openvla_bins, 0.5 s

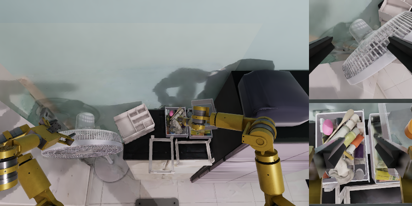R 209 103 1255, 1 -1 100, 100 6 -1, 55. L -418 118 888, -1 -4 100, 80 60 4, 91. Camera 1273, 1 -50 -87

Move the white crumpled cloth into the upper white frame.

113 136 125 114 132 105 160 128 128 128 128 128 128 255
